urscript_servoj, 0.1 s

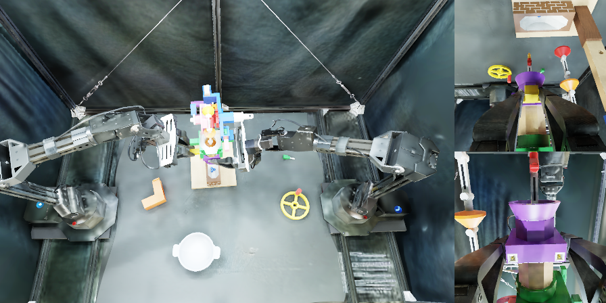R joints -27 -2 31 114 30 55, 124 22 250, -5 97 -26, -100 -5 -1, 56. L joints 22 -12 14 -10 59 -159, 120 83 262, 5 -50 -86, 100 7 1, 16. Camera -251 -6 1043, 43 -2 -90, -2 -100 2
servoj([-0.4662, -0.0325, 0.5451, 1.9822, 0.5254, 0.9664]) # right
rq_move(21) # right
servoj([0.3880, -0.2069, 0.2408, -0.1667, 1.0333, -2.7818]) # left
rq_move(189) # left

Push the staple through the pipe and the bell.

rq_move(70) # right
servoj([0.3873, -0.1938, 0.2252, -0.1685, 1.0362, -2.7839]) # left
rq_move(208) # left
